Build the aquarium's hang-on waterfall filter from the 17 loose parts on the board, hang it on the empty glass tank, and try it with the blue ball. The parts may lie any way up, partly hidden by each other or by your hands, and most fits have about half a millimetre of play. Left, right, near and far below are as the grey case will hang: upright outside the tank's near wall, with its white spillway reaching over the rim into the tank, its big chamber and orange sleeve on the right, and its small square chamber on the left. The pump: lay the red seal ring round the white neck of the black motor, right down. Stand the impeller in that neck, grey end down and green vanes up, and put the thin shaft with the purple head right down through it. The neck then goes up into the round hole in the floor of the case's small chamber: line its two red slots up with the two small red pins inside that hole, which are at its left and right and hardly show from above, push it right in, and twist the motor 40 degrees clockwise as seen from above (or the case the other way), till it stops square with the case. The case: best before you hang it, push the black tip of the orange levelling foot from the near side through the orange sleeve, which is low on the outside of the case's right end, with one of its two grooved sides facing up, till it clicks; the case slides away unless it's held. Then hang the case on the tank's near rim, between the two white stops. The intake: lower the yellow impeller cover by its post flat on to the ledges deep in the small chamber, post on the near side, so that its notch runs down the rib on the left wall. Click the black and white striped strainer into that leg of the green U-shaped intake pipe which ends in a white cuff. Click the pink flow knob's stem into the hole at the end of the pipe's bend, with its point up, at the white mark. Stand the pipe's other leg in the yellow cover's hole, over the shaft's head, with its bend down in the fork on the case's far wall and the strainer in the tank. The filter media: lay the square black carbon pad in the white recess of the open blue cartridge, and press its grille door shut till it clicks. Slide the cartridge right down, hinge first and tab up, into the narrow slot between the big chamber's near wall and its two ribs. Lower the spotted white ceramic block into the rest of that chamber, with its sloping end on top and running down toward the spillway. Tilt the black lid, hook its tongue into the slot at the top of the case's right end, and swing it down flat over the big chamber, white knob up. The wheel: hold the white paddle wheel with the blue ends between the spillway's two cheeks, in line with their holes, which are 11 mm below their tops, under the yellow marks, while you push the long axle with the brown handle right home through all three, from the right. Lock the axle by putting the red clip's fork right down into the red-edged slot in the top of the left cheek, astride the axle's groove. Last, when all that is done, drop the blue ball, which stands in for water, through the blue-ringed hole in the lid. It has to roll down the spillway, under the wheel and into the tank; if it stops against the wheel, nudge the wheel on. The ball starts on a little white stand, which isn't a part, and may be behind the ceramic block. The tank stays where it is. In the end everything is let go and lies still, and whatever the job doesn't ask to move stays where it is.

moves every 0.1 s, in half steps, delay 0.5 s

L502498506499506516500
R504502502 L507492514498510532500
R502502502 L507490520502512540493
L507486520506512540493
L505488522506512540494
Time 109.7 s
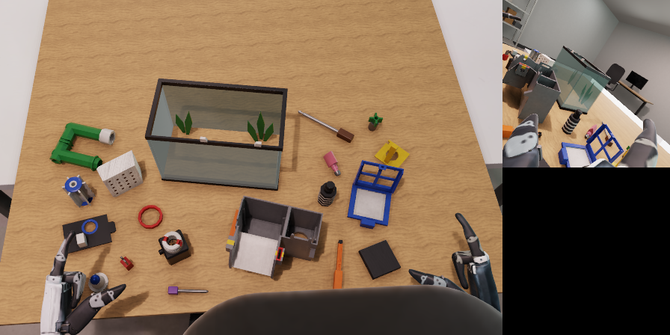C562 R571677310418495557551448568097e591697208 L440678304576483563436464568097e433698199

L501490522508510541500
L503492520512510541500e466490538
L505494520512510539500
L505496520512510539494
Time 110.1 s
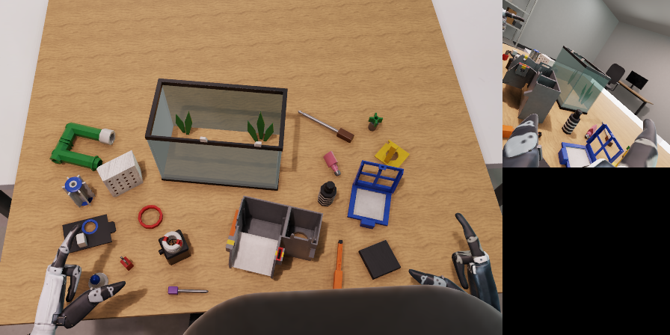C562 R571677310418495557551448568097e591697208 L441679306581501558449453572094e426696201

L505496520514508539494
L507500516514510539495
L509504513514512539500e396414534
L507508512514514541500e415420539
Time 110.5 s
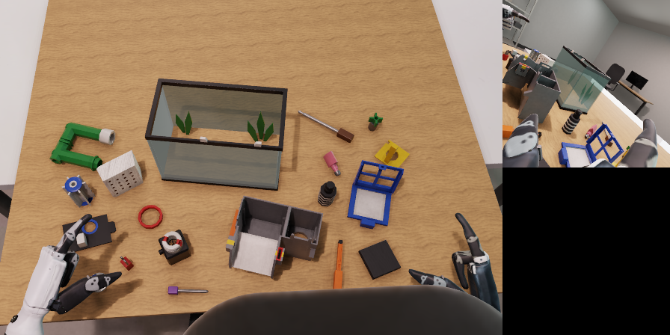C562 R571677310418495557551448568097e591697208 L441679310582522553469438572089e417693207

L505510514514512541500
L505508516516510537495
L509504517518512533495e465456542
L509506517520514533495e467458542
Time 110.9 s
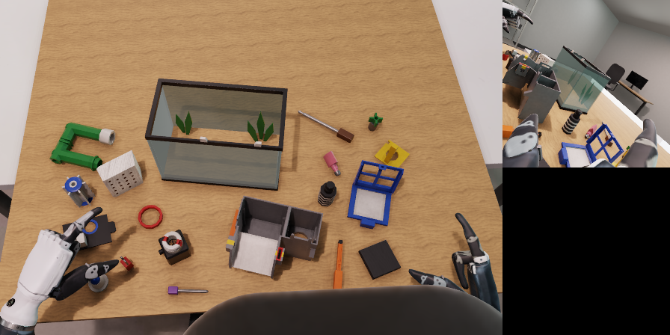C562 R571677310418495557551448568097e591697208 L441679314576537553490426567081e404684212

L507506518520512535500
L507506518520512533500
L511506517520512531500
L509508517520514531495
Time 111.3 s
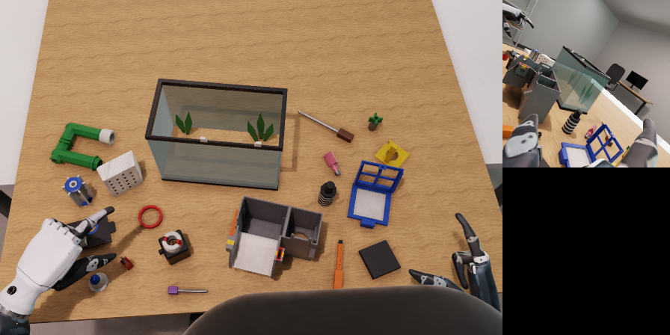C562 R571677310418495557551448568097e591697208 L442682316568552552515421559076e393674219

L511506517522514529495e486470539
L509510517522514531500e485468541
L507512516522514533500
L507510518520516531500
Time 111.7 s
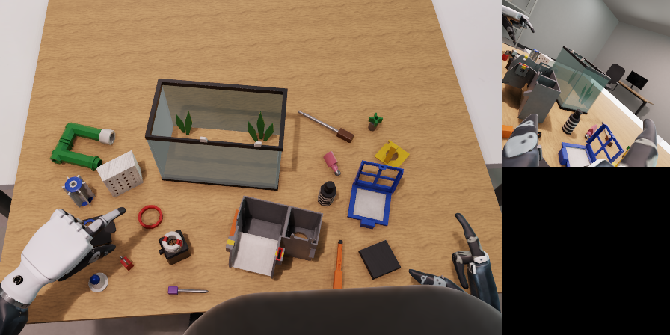C562 R571677310418495557551448568097e591697208 L443685319557561555539421547072e389668226

L509510519520516529500
L511512519520516529500e493472542
L513516517520516529500e491466544
L509516517520518533500
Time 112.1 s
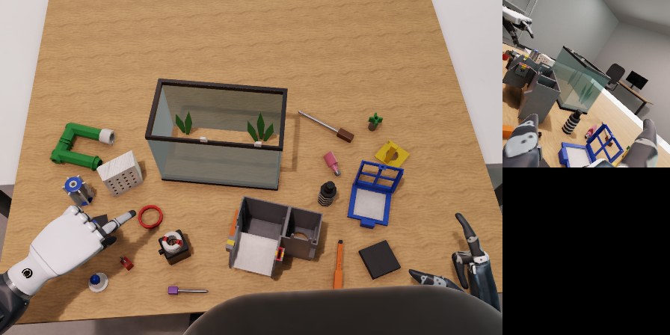C562 R571677310418495557551448568097e591697208 L444688322548565559561427531067e387663232

L509514519520518533500
L511516519518518531500
L513518519518518529500e501474544
L515518519516520529500e503470548
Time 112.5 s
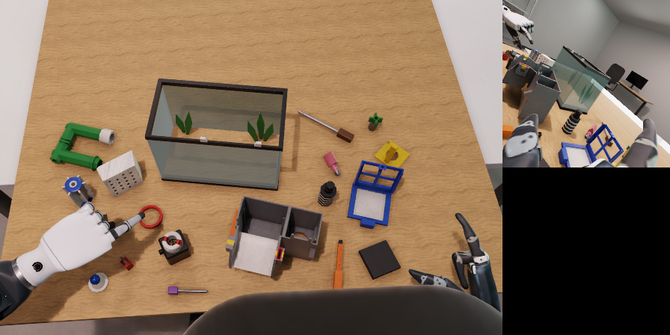C562 R571677310418495557551448568097e591697208 L445693325539566564578439515067e386660238

L511520517516522533500
L509514521516520529500
L511514517513516523500
L515514511509514519500e506482534
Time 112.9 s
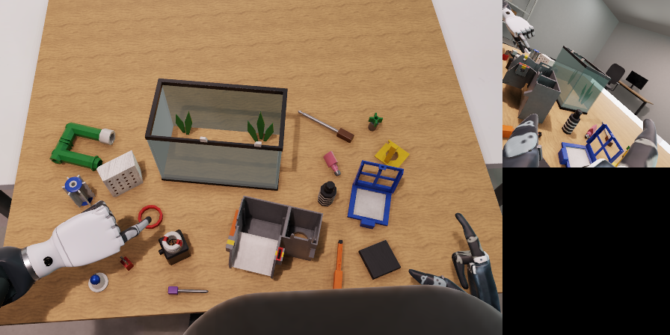C562 R571677310418495557551448568097e591697208 L445698327531567568591459499067e386657245

L513512509507512514500e504478530
L509508509507510514500
L505508510505508514500
L507510508505508514500
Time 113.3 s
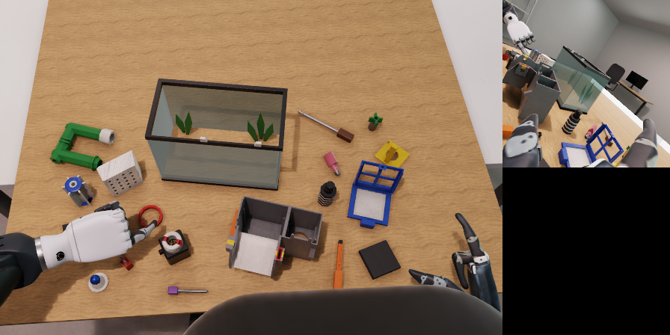C562 R571677310418495557551448568097e591697208 L445703330525566571597481484067e387653252

L507512508505510512500
L508506504504506508500
L508502502e503486514
L508500500e501486512
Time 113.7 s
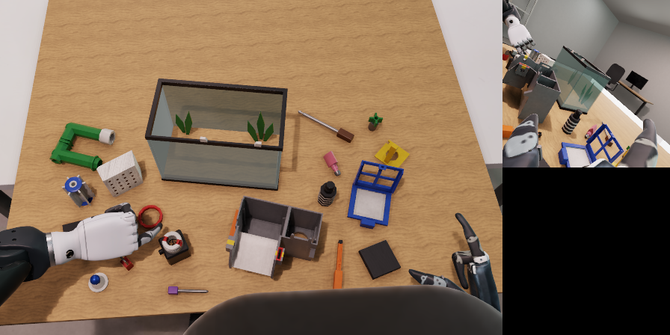C562 R571677310418495557551448568097e591697208 L447706331523565572597492476067e388651256

L506496502
L504494504
L504496502
L506498500
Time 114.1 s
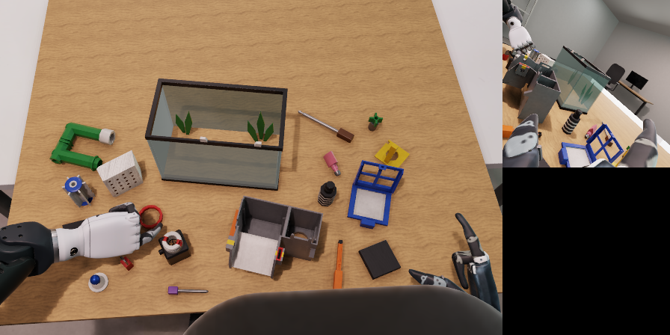C562 R571677310418495557551448568097e591697208 L447708332521565573596500473067e388650258

L506498500
L504498500
L506498500
L506498500
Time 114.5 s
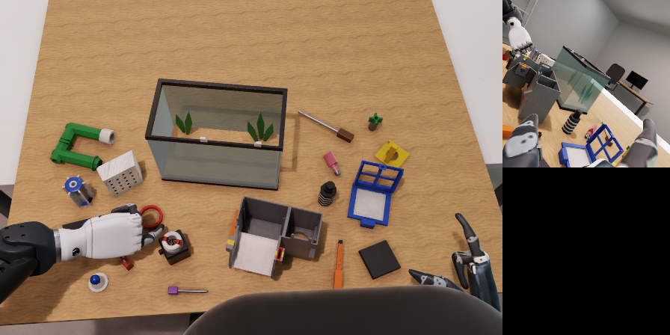C562 R571677310418495557551448568097e591697208 L447708332521565573596501472067e388649259

L506498500
L506498500
L506498500
L504498502
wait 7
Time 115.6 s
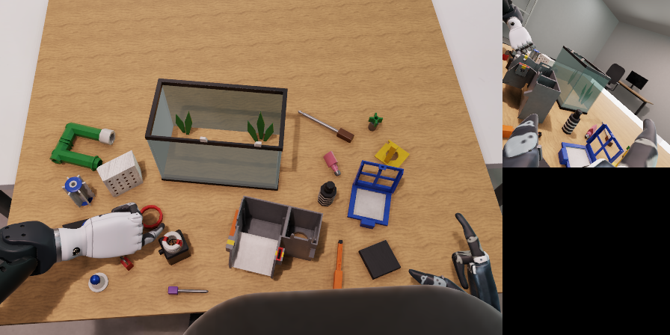C562 R571677310418495557551448568097e591697208 L448708332521565573596501472067e389649260

hold
L504510506
L505518512
L509522515500502500500
L507516510
L506512508
L504512506
L504514506
L504516506
L504516506
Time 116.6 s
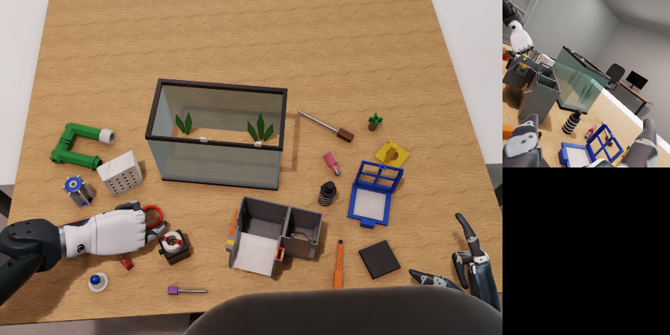C562 R571677310418495557551448568097e591697208 L448711335521565573596500472067e390651262

L502510504
L500506500e502494508
L500506498e500494506
L500506496
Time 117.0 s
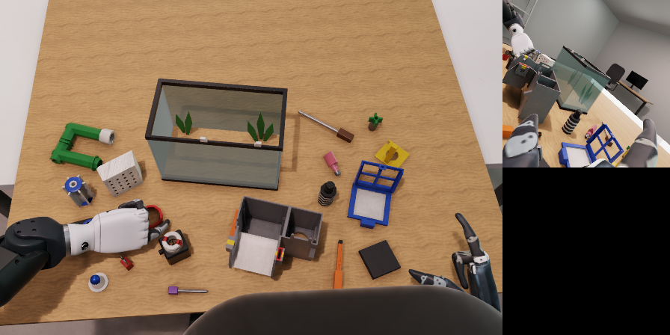C562 R571677310418495557551448568097e591697208 L449713336521565573596500472067e392652263

L500504496
L500506496
L498506496
L498506496
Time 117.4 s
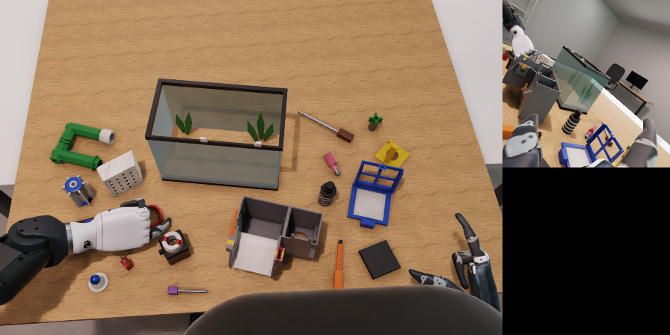C562 R571677310418495557551448568097e591697208 L449714337522564573596500472067e393653264

L500506496
L500504496
L500504496
L498506496
L498506496
L498506496
L500504496
L500504496
L498504498
L498504498
L500504496
L500506496
L498506496
L498504498
L500504496
L500504498
L500504498
L500504496
L500504496500500500460
L498506496500500500460
L498504498500500500460
L500504498498500500460
L500504498500500500460
L498462500
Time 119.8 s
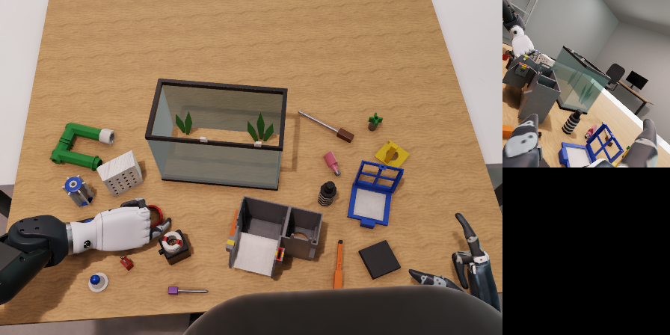C562 R571677310418495557551448568097e591697208 L449714337522564573596500471057e393653265

L496420500
L492432506
L489464511
L494494504
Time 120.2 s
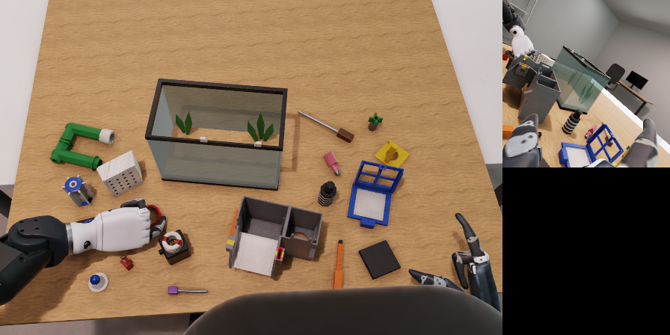C562 R571677310418495557551448568097e591697208 L449714337522564574596500471047e393652264

L498500500
hold
hold
hold
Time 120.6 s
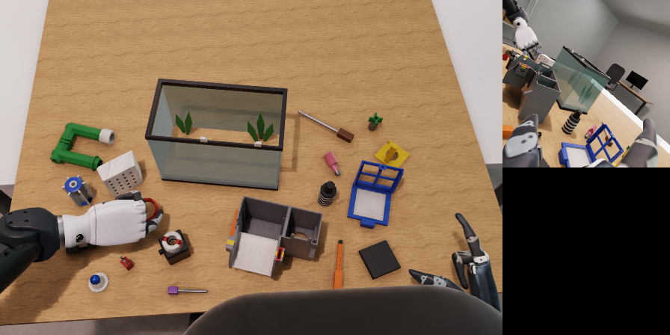C562 R571677310418495557551448568097e591697208 L449704337522564573596500471047e390647264

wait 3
L517462479498508500490
L534424460496518500490
L541426456500524500490
L534448464502522500490
L530472464498520500490e497458512
L526480468498516502490e501458514
L517480483502512502490
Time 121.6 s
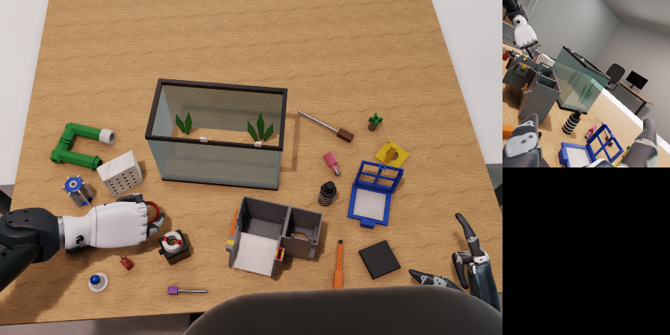C562 R571677310418495557551448568097e591697208 L452701333525567570595499467047e389644263

L515490491502508500490
L513504489500506498490
L513510487500508498490e505490510
L513510487500508500490e505486514
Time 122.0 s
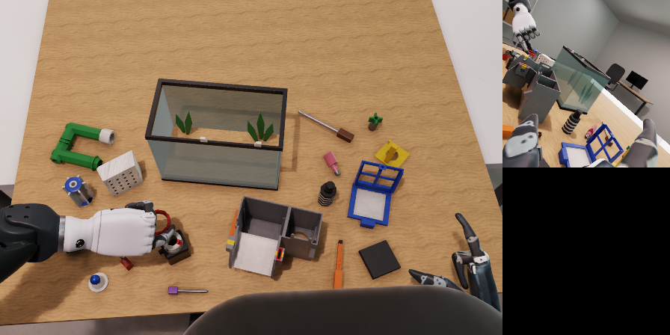C562 R571677310418495557551448568097e591697208 L459693325534568565589498455047e388637264

L511508491500506500490
L512502495502506498490
L512504493
L509506491
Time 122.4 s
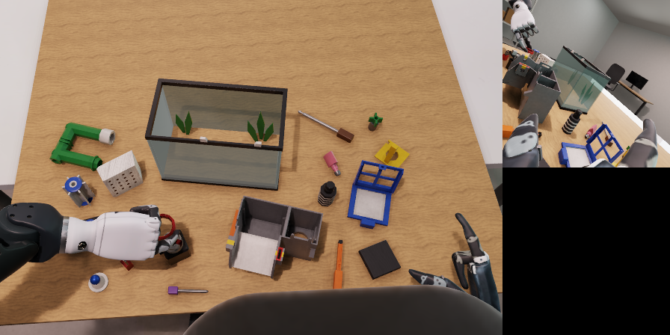C562 R571677310418495557551448568097e591697208 L461692323537567564587498451047e388634265

L504504494e504492508
L502504498e504492508
hold
L502494504
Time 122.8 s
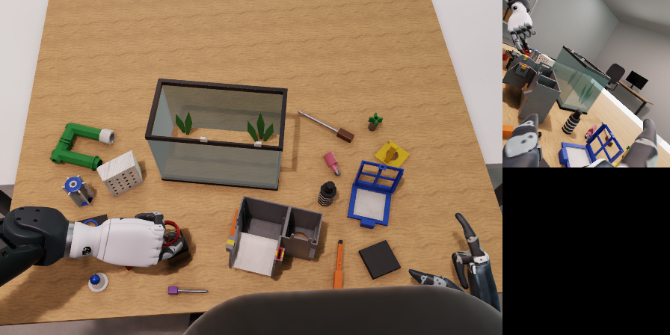C562 R571677310418495557551448568097e591697208 L463694321540568562585498448047e389633267

L502496502
L502498502
hold
L500496502
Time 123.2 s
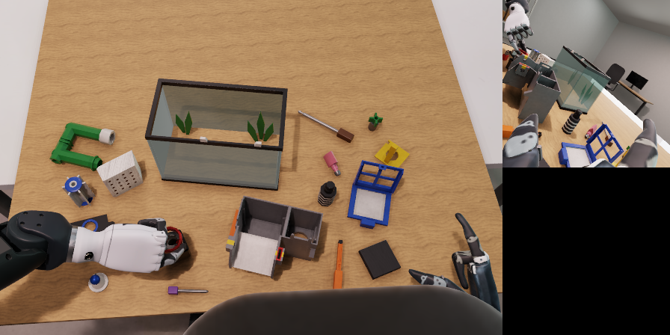C562 R571677310418495557551448568097e591697208 L464695319541568561584498446047e389633267

L500496502
L502498502
L502498502
L502498502
L502496502
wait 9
L498506502
L498512502
L498518502500500502490
L500520500
L500516498502502502490
L498512496
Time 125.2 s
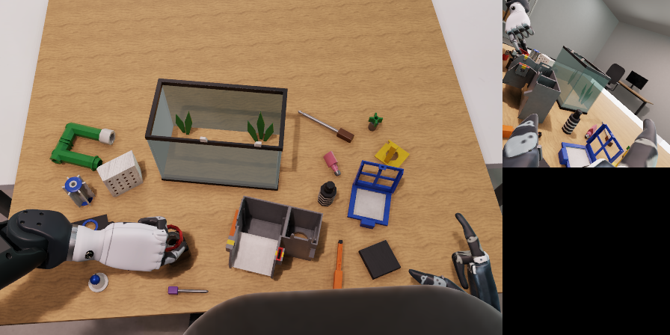C562 R571677310418495557551448568097e591697208 L464694319541567561584498446047e389633268

L498508496
L498506498
L498506498
L498506498
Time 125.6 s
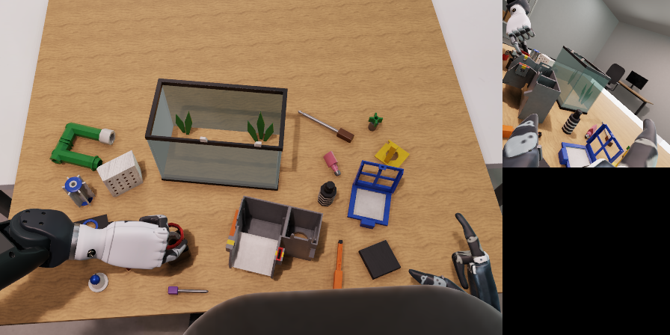C562 R571677310418495557551448568097e591697208 L465696321541567562585498447047e389634268

L498506498
L498506496
L498506496
L498506498
L498506498
L498506496
L498506496
L498506498
L498506498
L498506496
L498506496
L498506496
L498506496
L498506496
L498506498
L498506498
L498504498
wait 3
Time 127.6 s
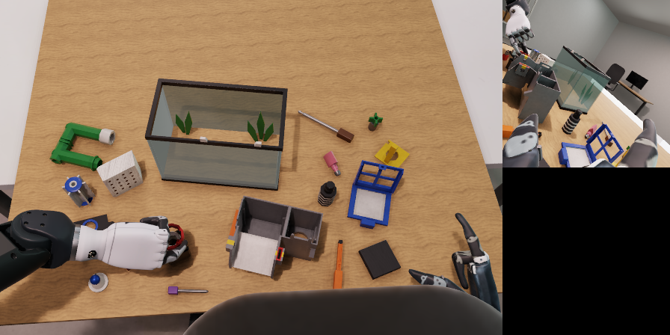C562 R571677310418495557551448568097e591697208 L464697321541567563584499446047e390634268

hold
hold
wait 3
L502500496
L502500494498500502490
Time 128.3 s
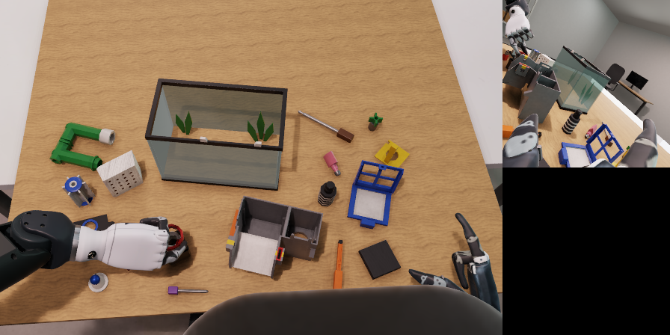C562 R571677310418495557551448568097e591697208 L464697320540567562584499446047e390634268

L502500494
hold
hold
hold
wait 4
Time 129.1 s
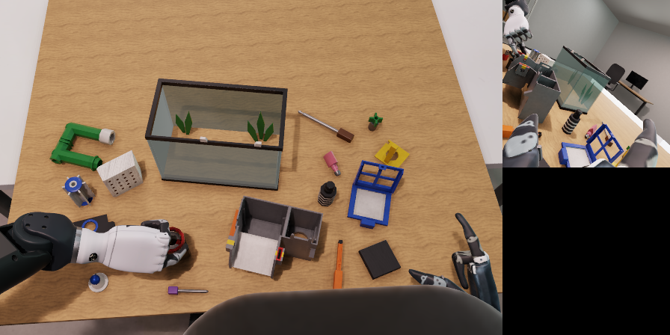C562 R571677310418495557551448568097e591697208 L465698319540568562584499446047e390634268

hold
L500502502
L500504502502500500490
L500508500
L502510500
L500512498
L500510498
L500514498
L500518498
L500518496
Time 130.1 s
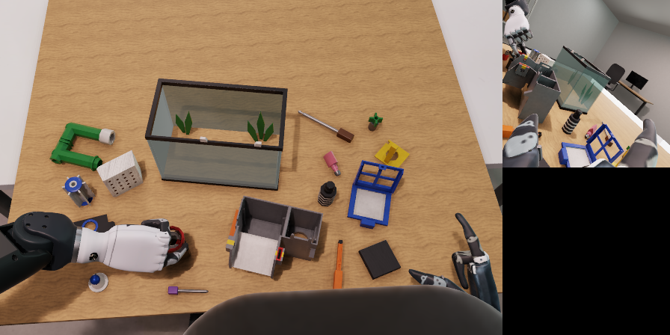C562 R571677310418495557551448568097e591697208 L465698320540567562584500446047e390634268

L500518498
L500518498
L500516496
L500510496
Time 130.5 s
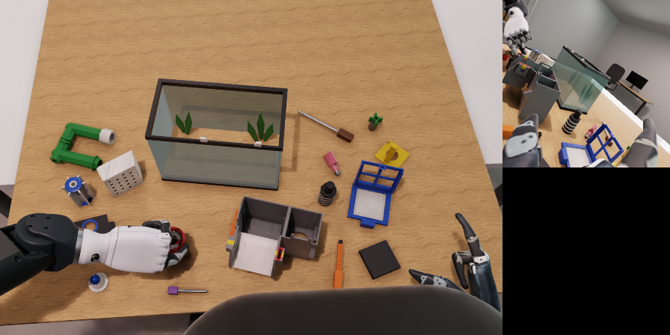C562 R571677310418495557551448568097e591697208 L465699320540567562584500446047e390636268

L500506498
L500504498
hold
L500504498
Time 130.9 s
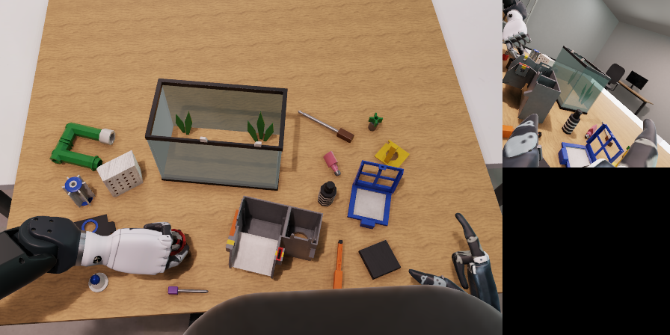C562 R571677310418495557551448568097e591697208 L465702320539567562585500447047e391637269

hold
hold
hold
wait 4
L500500498500502500525
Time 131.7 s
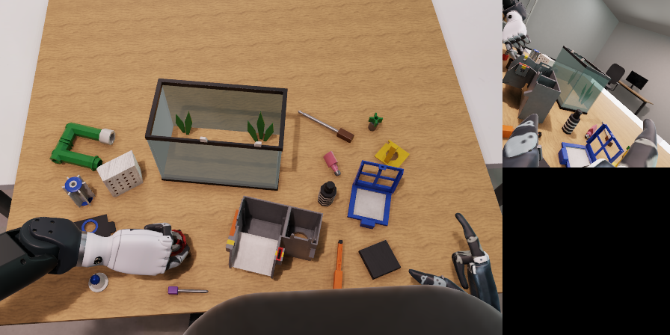C562 R571677310418495557551448568097e591697208 L465703320539567562585500447047e391638269

L500500498500500500525
L500500498500500500518
L500500500500500500505
hold
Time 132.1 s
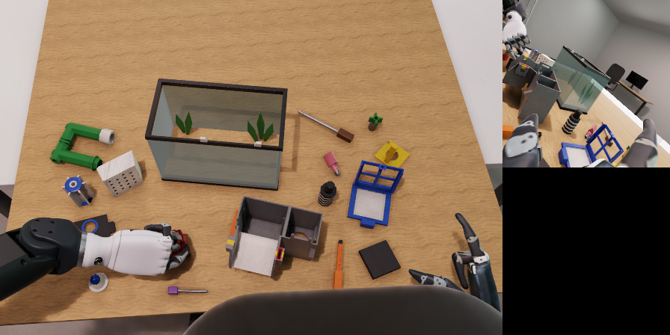C562 R571677310418495557551448568097e591697208 L465703320539567563585500447047e391638269

hold
hold
hold
hold
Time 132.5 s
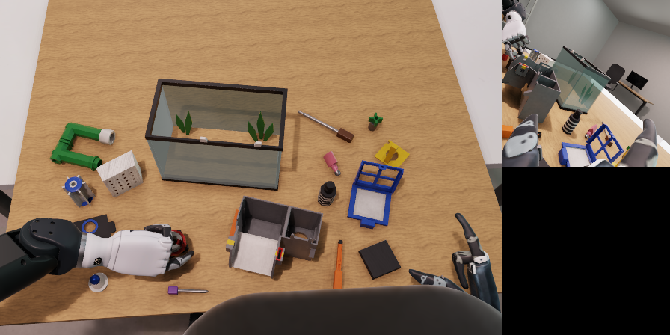C562 R571677310418495557551448568097e591697208 L465703320540567563584500446063e391638269

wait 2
R499500516499498488493 L498470500498498500500
R496502532497496478493 L496440502
R496498538498494474500 L494424508502496498500
R497496546498492468492 L478430501496482494500
R497496554496492462492 L465444486487470489500
R496492560496490460490 L453454477485464489495
R496488560498490460492 L453458477485464489495
R498486562498490460490 L453460475485464489495
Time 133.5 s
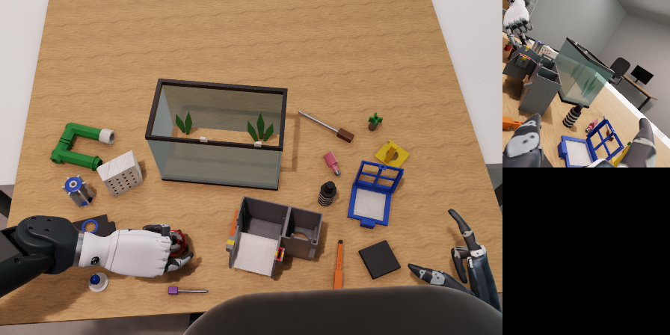C562 R570679314417506556544444571092e595696213 L465696319540568561584499446063e388633266

R498488562498492460493 L453460477485464489500
R498486562498492460490 L453460475485464487495
R498486562498492462492 L453458475485464487500
R500484564498492460490 L455460475485464489500
